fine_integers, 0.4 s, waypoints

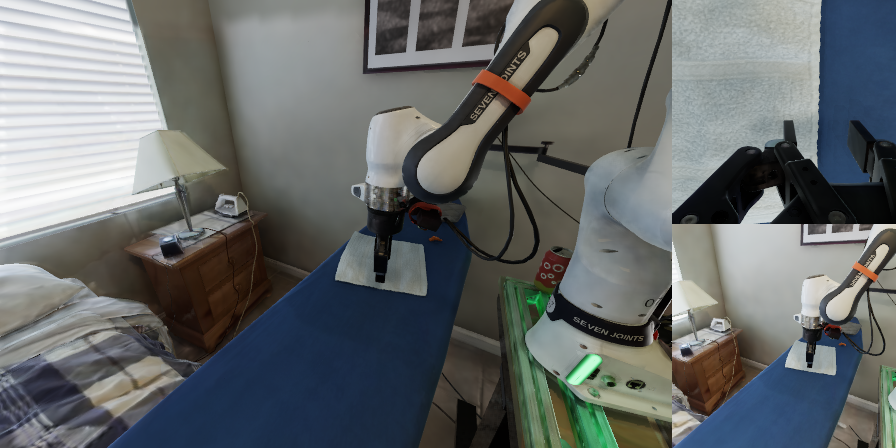R 377 34 33, 0 1 -100, -22 98 1, 43. Camera 250 505 388, 42 -80 -43, -89 -46 -1
37744,3447,3293,3450,-31184,-115,4337

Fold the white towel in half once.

37608,3413,-582,3435,-31186,-87,4347
